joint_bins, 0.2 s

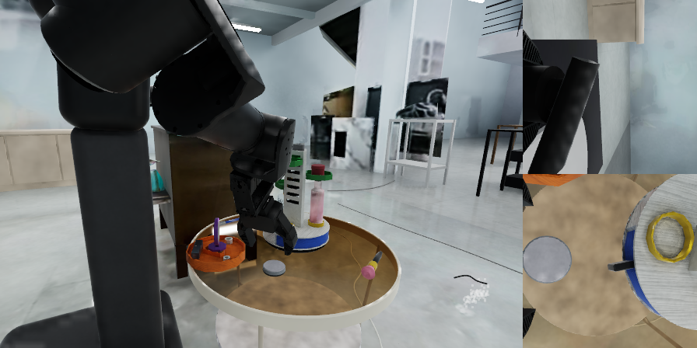R joints 1 -48 41 -114 -42 51 -11, 286 -181 64, 33 26 -91, 61 -79 0, 86. L joints 15 38 56 -83 43 20 31, 216 932 428, 23 96 -17, 97 -23 0, 48. Camera -2 -698 377, 44 87 -21, 89 -45 1

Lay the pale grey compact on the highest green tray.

128 128 128 128 128 128 128 234 128 128 128 128 128 128 128 87
